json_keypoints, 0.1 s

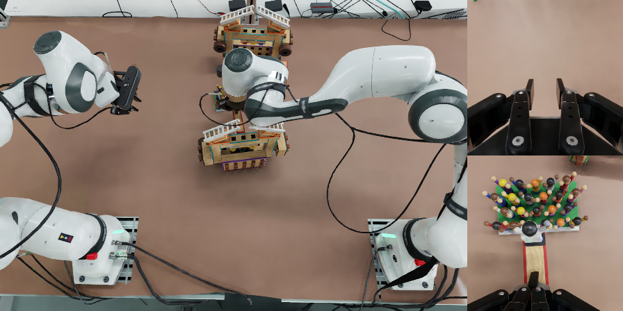R 450 58 110, 14 2 -99, 8 -100 -1, 0. L 418 399 209, 10 -21 -97, -96 25 -16, 31. Camera -49 58 1044, 33 1 -95, 1 -100 -1
{"right": {"points": [432.5, 56.4, 229.0, 448.9, 68.6, 110.4, 450.5, 48.3, 110.2]}, "left": {"points": [405.2, 424.1, 325.2, 393.2, 404.9, 204.6, 441.9, 392.3, 212.5]}}

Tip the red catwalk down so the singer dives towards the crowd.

{"right": {"points": [435.7, 57.3, 222.3, 455.3, 69.6, 104.1, 457.1, 49.5, 104.0]}, "left": {"points": [405.2, 424.1, 325.2, 393.2, 404.8, 204.6, 442.0, 392.3, 212.6]}}
